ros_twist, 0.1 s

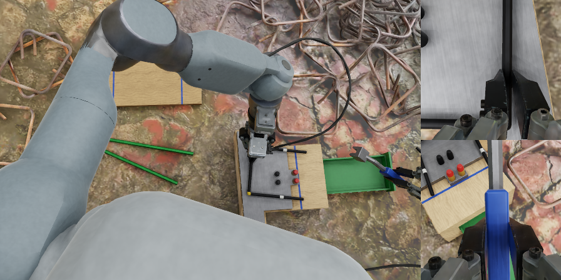R 321 -346 267, 11 66 -74, 99 -16 0, 16. L 283 -43 102, -48 -10 -87, -22 98 0, 8. Camera 108 20 1174, 18 6 -98, 31 -95 0

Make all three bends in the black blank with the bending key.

right_twist: {linear: {x: 0.000, y: 0.000, z: 0.000}, angular: {x: 0.00, y: 0.00, z: 0.00}}
right_gripper: {position: 0.000}
left_twist: {linear: {x: 0.003, y: -0.007, z: -0.002}, angular: {x: 0.00, y: 0.00, z: 0.00}}
left_gripper: {position: 0.000}
